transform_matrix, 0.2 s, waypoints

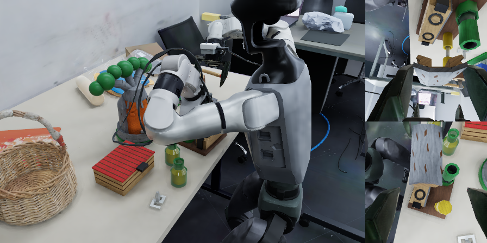R 204 -102 192, -15 67 -73, 99 15 -7, 71. L 181 5 155, 1 -59 -81, 98 14 -10, 49. Camera -125 688 609, 39 -74 -55, -88 -47 1
right matrix: -0.060 0.987 -0.152 0.204 0.726 0.147 0.671 -0.102 0.685 -0.070 -0.725 0.192; gripper: 0.071
left matrix: -0.173 0.985 0.006 0.181 0.794 0.143 -0.591 0.005 -0.583 -0.097 -0.807 0.155; gripper: 0.049

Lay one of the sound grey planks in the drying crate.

right matrix: -0.061 0.987 -0.152 0.204 0.727 0.148 0.671 -0.102 0.684 -0.070 -0.726 0.192
left matrix: -0.180 0.984 0.016 0.183 0.790 0.154 -0.593 0.005 -0.586 -0.094 -0.805 0.155; gripper: 0.007
